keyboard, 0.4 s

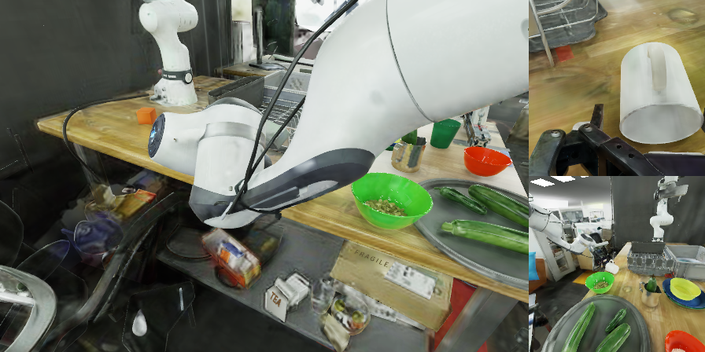R 73 366 553, 68 54 50, 60 0 -80, 88. Camera 407, 1 54 84, 100 -2 0

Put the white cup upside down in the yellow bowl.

> d2 r8 s1
